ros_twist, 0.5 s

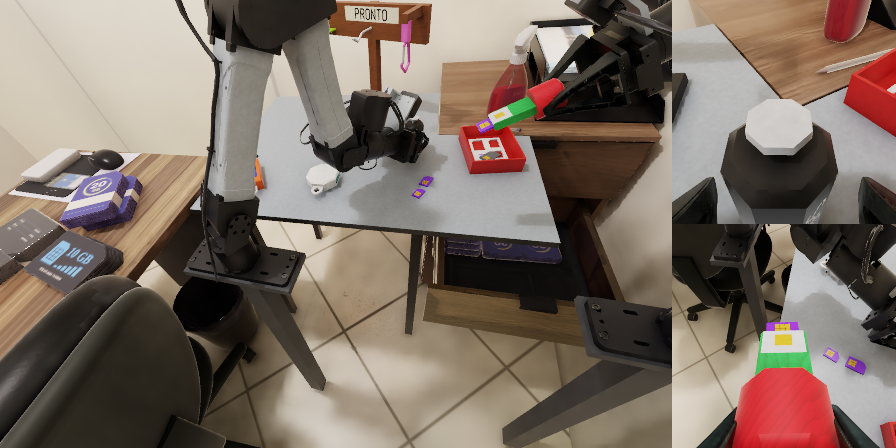R 208 -130 217, -19 81 -55, 98 21 -3, 40. L 390 63 38, 82 -45 -37, -48 -88 0, 68. Camera -241 4 438, 62 29 -73, 28 -95 -14

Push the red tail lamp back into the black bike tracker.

right_twist: {linear: {x: 0.000, y: 0.000, z: 0.000}, angular: {x: 0.00, y: 0.00, z: 0.00}}
right_gripper: {position: 0.033}
left_twist: {linear: {x: 0.000, y: 0.001, z: 0.001}, angular: {x: 0.00, y: 0.01, z: 0.00}}
left_gripper: {position: 0.068}
